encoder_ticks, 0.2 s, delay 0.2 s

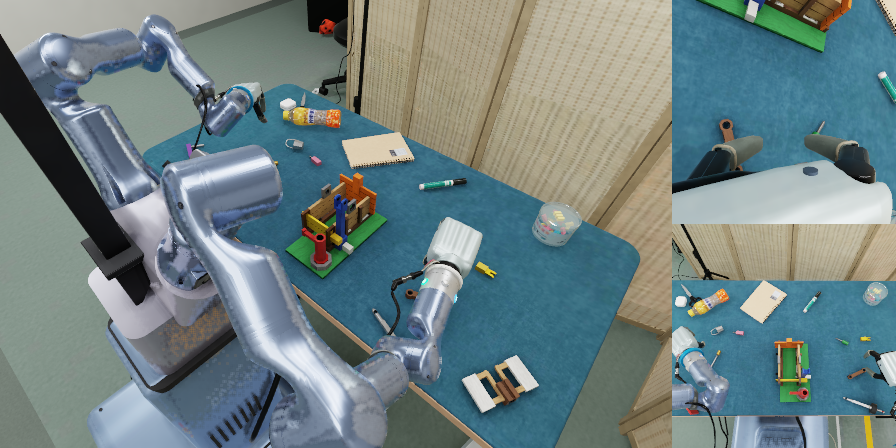R joints -14 -91 64 -83 -156 36 39, 376 -321 164, 29 49 -82, 89 19 42, 36, tips -6 68 134, -4 126 141, -12 86 85, -30 85 81, -49 91 78. L joints -62 -86 -26 -97 -17 105 40, 459 327 163, 35 -7 -93, 61 78 17, 37, tips -8 65 135, -6 125 143, 5 86 86, 23 87 81, 41 93 79. Camera -130 -521 780, 49 47 -73, 68 -73 0
1892,1016,2771,1107,278,2456,2489,36,-6,68,134,-4,126,141,-12,86,85,-30,85,81,-49,91,78,1341,1064,1754,945,1849,3245,2501,37,-8,65,135,-6,125,143,5,86,86,23,87,81,41,93,79

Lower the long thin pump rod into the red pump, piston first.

1892,1016,2771,1107,278,2456,2489,39,-6,69,134,-4,125,141,-12,86,85,-30,85,81,-49,91,78,1366,1004,1710,967,1770,3311,2499,42,-8,66,135,-6,124,142,5,86,86,23,87,81,41,93,79
